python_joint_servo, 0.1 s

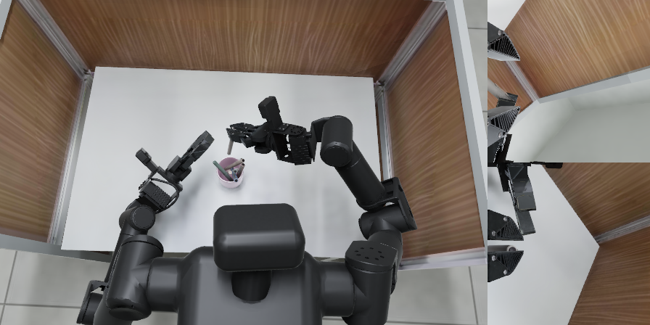R joints -34 -28 27 -121 -89 71 -27, 434 60 266, 37 73 -57, 75 -60 -29, 14. L joints 21 25 0 -113 79 21 -34, 421 134 241, 71 -65 26, -50 -22 84, 60. Camera 8 14 1267, 31 1 -95, 4 -100 0
right.servo_j([-0.596, -0.490, 0.475, -2.111, -1.555, 1.231, -0.466])
right.gripper.move(0.014)
left.servo_j([0.361, 0.439, 0.004, -1.972, 1.382, 0.359, -0.593])
left.gripper.move(0.060)

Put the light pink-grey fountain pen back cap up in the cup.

right.servo_j([-0.609, -0.497, 0.488, -2.119, -1.546, 1.224, -0.457])
right.gripper.move(0.000)
